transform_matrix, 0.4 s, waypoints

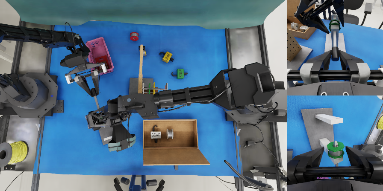R -111 134 113, -20 45 -87, -28 82 49, 56. L 2 180 113, -88 -32 -34, -34 94 0, 18. Camera -132 -15 771, 19 0 -98, 2 -100 1
right matrix: -0.937 -0.285 -0.201 -0.111 -0.347 0.821 0.453 0.134 0.036 0.494 -0.869 0.113; gripper: 0.056
left matrix: -0.323 -0.338 -0.884 0.002 -0.116 0.941 -0.318 0.180 0.939 0.000 -0.343 0.113; gripper: 0.018

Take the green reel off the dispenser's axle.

right matrix: -0.935 -0.296 -0.197 -0.114 -0.355 0.819 0.451 0.135 0.027 0.491 -0.871 0.110
left matrix: -0.317 -0.340 -0.885 0.001 -0.120 0.940 -0.318 0.180 0.941 0.006 -0.339 0.113; gripper: 0.014
